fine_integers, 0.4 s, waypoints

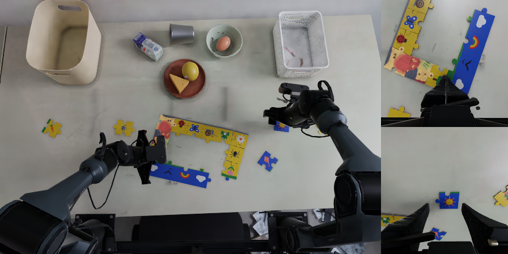R 340 -306 38, 0 0 -100, -15 -99 0, 72. L 228 119 15, 5 -35 -94, -100 -10 -1, 0. Camera 156 7 834, 21 -1 -98, -1 -100 0
34022,-30551,3760,31291,-2374,2,7249,22850,11874,1482,21312,-19407,4000,0

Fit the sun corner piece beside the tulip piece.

34044,-30915,961,31240,-2347,-94,7646,22534,12084,1089,21274,-19500,3654,0
